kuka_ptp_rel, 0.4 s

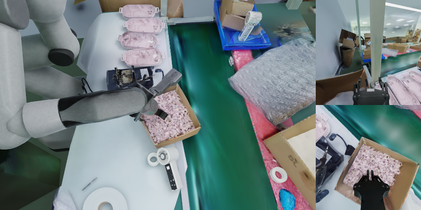R joints -1 55 -3 -98 5 49 58, 402 -351 40, 31 29 -91, 68 -73 0, 8. L joints 36 11 -31 -123 -18 15 -38, 366 320 166, 93 -28 -24, -29 -96 0, 69. Camera 366 -714 790, 3 46 -89, 100 -7 -1

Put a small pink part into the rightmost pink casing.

R: PTP_REL {A1 -0.45, A2 0.57, A3 0.94, A4 -1.29, A5 0.17, A6 1.03, A7 0.19}
R: GRIP(0.0)
